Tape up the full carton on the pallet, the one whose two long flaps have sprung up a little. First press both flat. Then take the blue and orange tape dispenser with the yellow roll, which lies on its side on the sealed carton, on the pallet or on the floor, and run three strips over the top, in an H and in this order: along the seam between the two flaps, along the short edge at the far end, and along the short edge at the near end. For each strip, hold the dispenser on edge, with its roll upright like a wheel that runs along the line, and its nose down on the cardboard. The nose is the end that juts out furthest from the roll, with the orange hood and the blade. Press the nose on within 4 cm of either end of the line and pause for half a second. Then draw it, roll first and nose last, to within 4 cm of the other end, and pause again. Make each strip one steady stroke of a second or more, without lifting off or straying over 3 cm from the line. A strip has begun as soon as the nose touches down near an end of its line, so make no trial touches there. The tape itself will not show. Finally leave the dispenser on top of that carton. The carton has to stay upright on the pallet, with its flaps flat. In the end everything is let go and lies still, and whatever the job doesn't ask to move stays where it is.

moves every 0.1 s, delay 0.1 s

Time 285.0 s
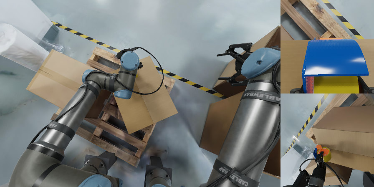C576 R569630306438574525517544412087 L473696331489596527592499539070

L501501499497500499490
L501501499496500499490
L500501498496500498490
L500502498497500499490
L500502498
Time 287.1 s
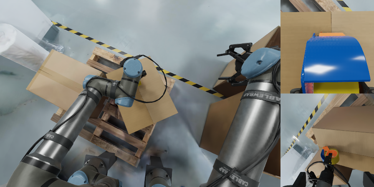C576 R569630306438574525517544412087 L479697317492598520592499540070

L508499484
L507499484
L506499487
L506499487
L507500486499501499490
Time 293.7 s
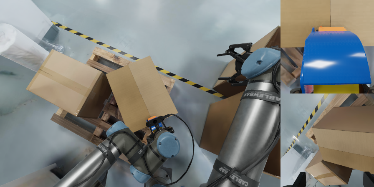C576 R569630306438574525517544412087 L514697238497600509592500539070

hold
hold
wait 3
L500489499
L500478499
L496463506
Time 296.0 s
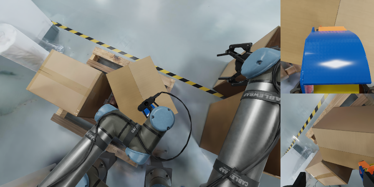C576 R569630306438574525517544412087 L507683263496600506575499567070

L433511630499445499490
L417515628499444499490
L405518618499445500490
L400521602499450500490
L405520581500457500490
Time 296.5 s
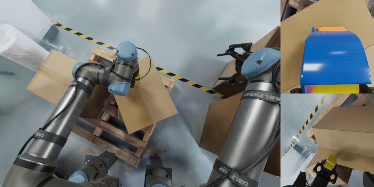C576 R569630306438574525517544412087 L474688319494600501499499600070

L421517559500467500490
L449511534500479500490
L476505515499490500490
L494502503
hold
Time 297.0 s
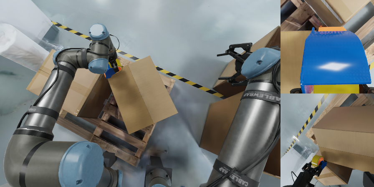C576 R569630306438574525517544412087 L448694340495600498461500592070

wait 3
L499501499
L499502500
L499502500
L500503500
L500503499
L500503499
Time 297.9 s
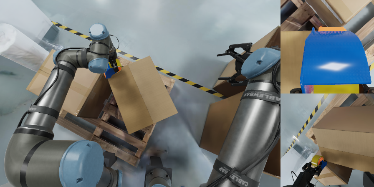C576 R569630306438574525517544412087 L447695340495600498460500592070

L500503499
L500503500
L500504500
L500504500
L500504499
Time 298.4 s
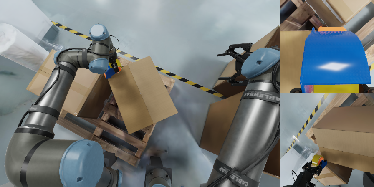C576 R569630306438574525517544412087 L447696340495600498460500592070

L500503499
L500503499
L500503500
L500503499
L500503499
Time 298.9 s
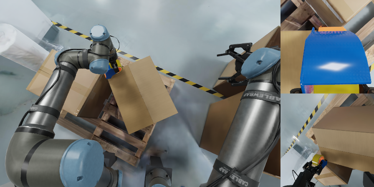C576 R569630306438574525517544412087 L447697340495600498460500592070

L500500500
hold
L500499499
hold
L501500500
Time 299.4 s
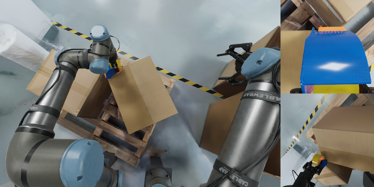C576 R569630306438574525517544412087 L447697340495600498460500592070

L501500500501500499490
L501500500501500498490
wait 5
L507501502501500499490
L512501504
L517501506501500498490
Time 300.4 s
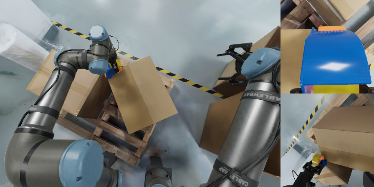C576 R569630306438574525517544412087 L448696340496600499460500592070

L518501506
L518501506
L517501506
L517501506500500499490
L514500504
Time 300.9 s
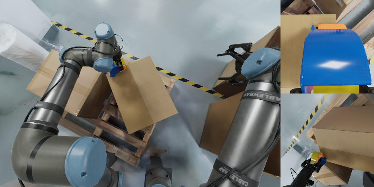C576 R569630306438574525517544412087 L455697343498600500460499592070

L515500504500501498490
L515501505
L517501507
L517501506
L517501505500500499490
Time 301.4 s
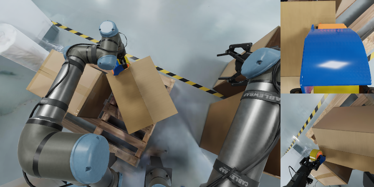C576 R569630306438574525517544412087 L461696346499600500460500592070

L517501505
L518501506
L515501505
L514501504500500499490
L514501504
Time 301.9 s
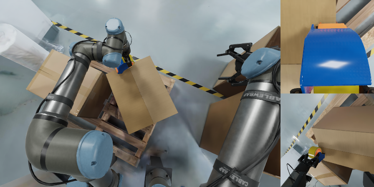C576 R569630306438574525517544412087 L468696349500600500460500592070

L517501506
L518501506
L518501506501500499490
L518501505
L517501506
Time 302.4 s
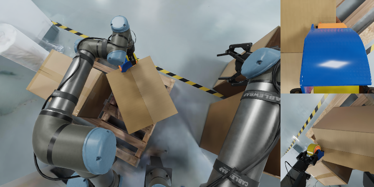C576 R569630306438574525517544412087 L474696352501600501460500592070

L515501505
L514501504500501499490
L515501504
L517501506
L517501506500500499490
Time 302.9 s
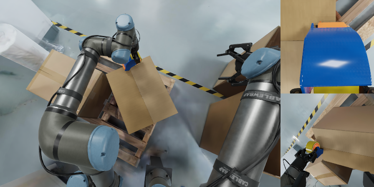C576 R569630306438574525517544412087 L481696354502600502460499592070

L517501506
L517500505500500498490
L519500506
L513501504
L514501505501500499490
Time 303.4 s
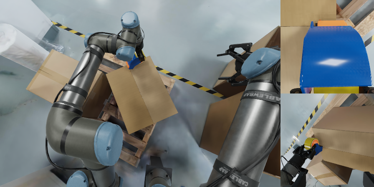C576 R569630306438574525517544412087 L487696357504600502460500592070

L515501505
L517500506
L518501506500500499490
L517501505
L517501506500500498490
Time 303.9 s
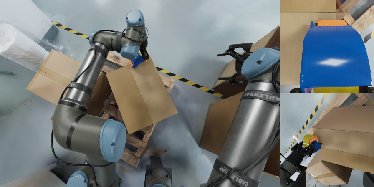C576 R569630306438574525517544412087 L493696360505600503460499592070

L518501505
L515501504
L515502504
L515502504500501499490
L517501506
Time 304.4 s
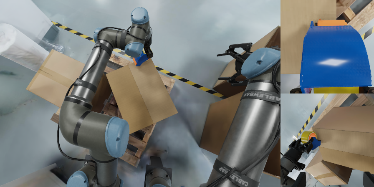C576 R569630306438574525517544412087 L500696363506600503460500592070

L518501505
L518502505
L518502505500500499490
L518502505
L514502504
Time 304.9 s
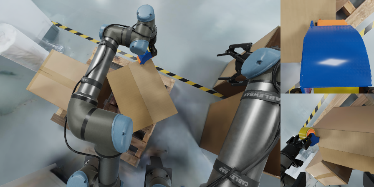C576 R569630306438574525517544412087 L507696366507600504460500592070

L515502504
L515502504500500499490
L518501505
L517502505
L518502505
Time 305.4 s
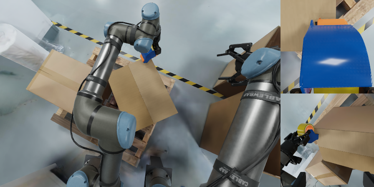C576 R569630306438574525517544412087 L513696368508600504460500592070

L517502505500500499490
L518502505
L515502504
L510502502500501499490
L504502499501501498490
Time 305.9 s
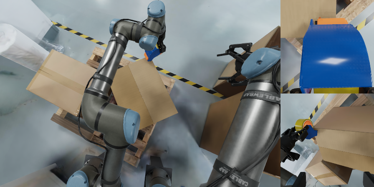C576 R569630306438574525517544412087 L519696371509599504460500591070

L502501499
hold
hold
hold
L500501500
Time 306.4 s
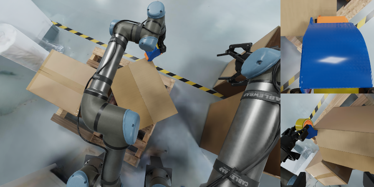C576 R569630306438574525517544412087 L520696371511599505460500592070

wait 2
L501501500
L501501500500500499490
hold
L501490500
L499478499
L498463493
L496457485
L497467487
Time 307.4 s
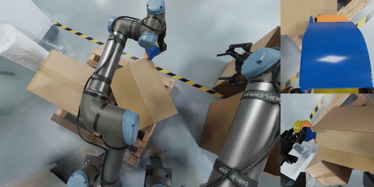C576 R569630306438574525517544412087 L520689370512599505460500592070

L499484494
L501498500
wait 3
L501499498
L501496495
L500493489
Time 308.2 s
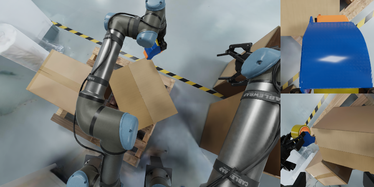C576 R569630306438574525517544412087 L519683367512599505460500592070

L500486482
L500484475
L499482468
L498482462
L496482455501500499490
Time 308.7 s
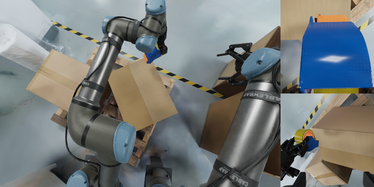C576 R569630306438574525517544412087 L519678357512599505460500592070

L495482449
L493484442
L491487437
L488491431
L486494427501500499490
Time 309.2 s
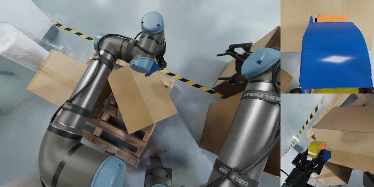C576 R569630306438574525517544412087 L515673332513599505460500592070

L484498423
L483503421
L481508419
L479513420
L478516421501500499490
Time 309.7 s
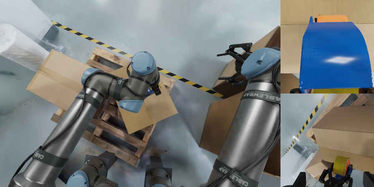C576 R569630306438574525517544412087 L508674297513599506460500592070

L478519424
L479521427
L479523432
L480524438
L482523446
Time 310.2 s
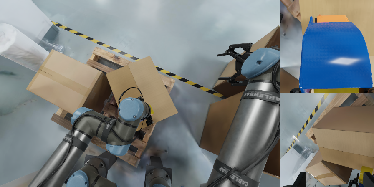C576 R569630306438574525517544412087 L498684264514599506460500592070

L484521454
L487517463501500499490
L490513473
L495508484
L498503493
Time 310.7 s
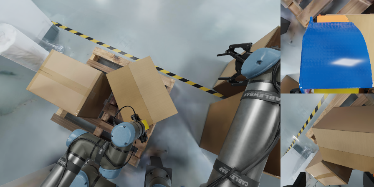C576 R569630306438574525517544412087 L492692246515599507460500592070

L500501498
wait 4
L500500499
L500501500
L500502500
L500502500
L499503500
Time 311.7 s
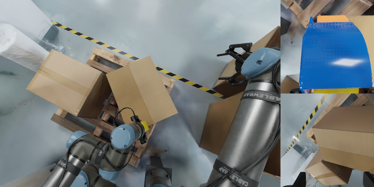C576 R569630306438574525517544412087 L491693245515599507460500592070

L499502500
L500503500
L500502500
L500503500
L500502500
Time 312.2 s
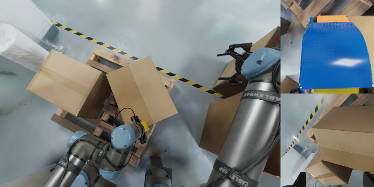C576 R569630306438574525517544412087 L491694244515599507460500592070

L500503500
L500502500
L500503500
L500500500
hold
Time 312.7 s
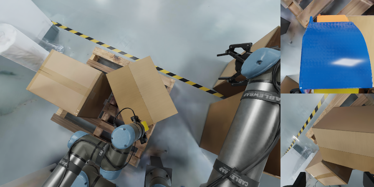C576 R569630306438574525517544412087 L492695245515599507460499592070

L500499499
hold
L501499500501500499490
L500500501
L501500501501500498490
hold
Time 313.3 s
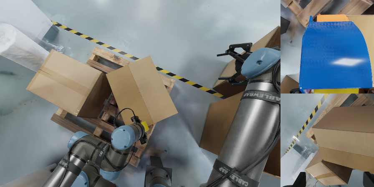C576 R569630306438574525517544412087 L492695244516598508460499592070

hold
hold
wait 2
L505500503501500499490
L511500505
L515500507
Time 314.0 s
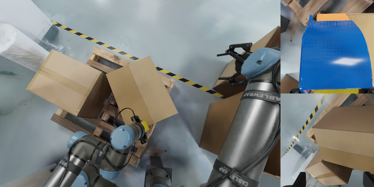C576 R569630306438574525517544412087 L493695245517598508460499592070

L516499507500500499490
L516499507
L517499507500500498490
L517499507
L513499506
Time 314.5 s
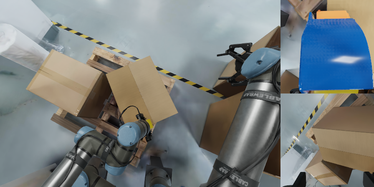C576 R569630306438574525517544412087 L500695248519598509460500592070

L513499505501500499490
L514499505
L516499507
L517499507
L516499507
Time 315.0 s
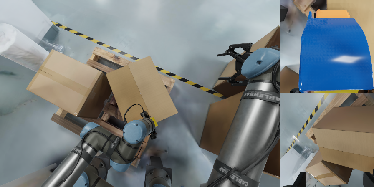C576 R569630306438574525517544412087 L506695251520598509460499592070

L517499507500500499490
L516499507
L512499505
L513499505501500499490
L513500506
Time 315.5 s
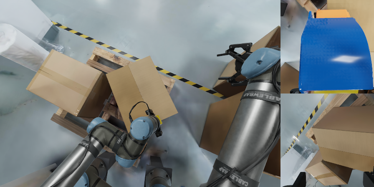C576 R569630306438574525517544412087 L512695253521597509460500592070

L516499507
L516499507
L516499507500501499490
L516500507
L516499507
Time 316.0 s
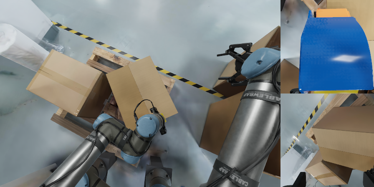C576 R569630306438574525517544412087 L518695256522597510460499592070

L514499505
L513499505501500499490
L513500505
L516499507
L517499507500500499490
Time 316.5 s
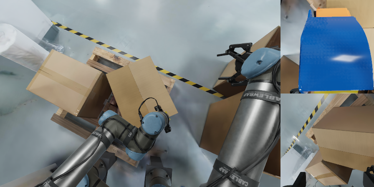C576 R569630306438574525517544412087 L524695259523597511460499592070

L517499507
L516499507501500498490
L517499507
L513500505
L514500505
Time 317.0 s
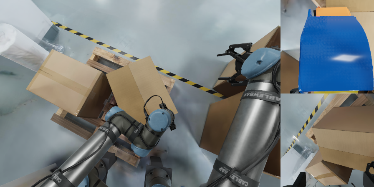C576 R569630306438574525517544412087 L531694262525596511460499592070

L513500505500500499490
L516499507
L516499506
L518499507501500499490
L516500506
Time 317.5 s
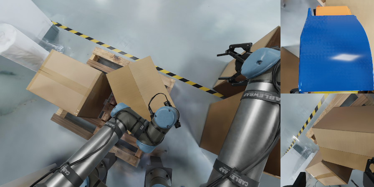C576 R569630306438574525517544412087 L537694265526596512460499592070

L516500507501500498490
L513499505
L514499505
L515499505
L516500507
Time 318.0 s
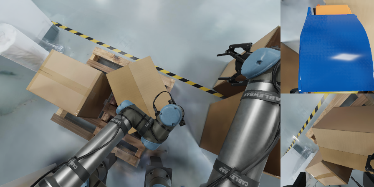C576 R569630306438574525517544412087 L544694267527595513460499592070

L516500507
L515500507500500499490
L516500506
L516500506
L514500504
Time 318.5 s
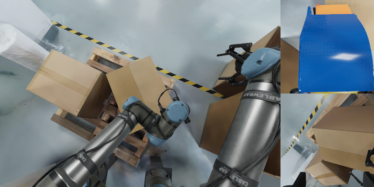C576 R569630306438574525517544412087 L550694271528595513460500592070

L512500504
L513500505501500499490
L516500507
L516500507
L517500506
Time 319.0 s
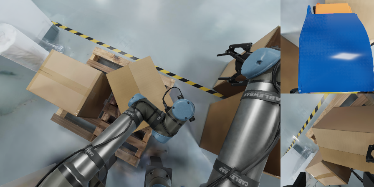C576 R569630306438574525517544412087 L556694273529595513460499592070

L516500506
L516500506
L512500505
L507500502500500499490
L503500500501500498490
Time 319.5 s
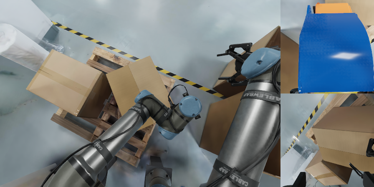C576 R569630306438574525517544412087 L563694276529595513460499592070

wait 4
L500500500
hold
L500500500500500499490
hold
hold
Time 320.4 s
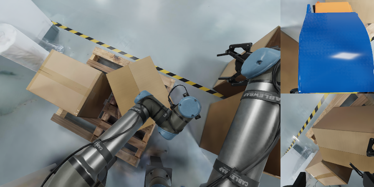C576 R569630306438574525517544412087 L563694276531594514460499592070

hold
L500489500
L500478500
L494462504
L488455508
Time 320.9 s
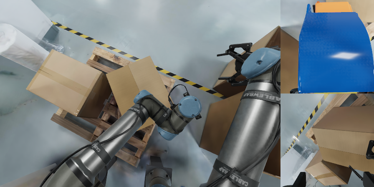C576 R569630306438574525517544412087 L563690276531594514460500592070

L489468508
L495485505
hold
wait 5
L485507508500500502490
L449523528498499509490
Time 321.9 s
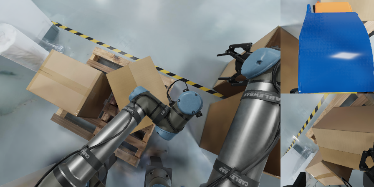C576 R569630306438574525517544412087 L560680278532594514460499592070

L403542546495499516490
L374551549492500520490
L375547536490501518490
L410532519492501512490
L456514506496500506490
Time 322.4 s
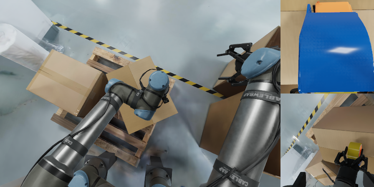C576 R569630306438574525517544412087 L516698295509599505461499592070

L489504500
hold
hold
hold
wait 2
L500500499500500500518
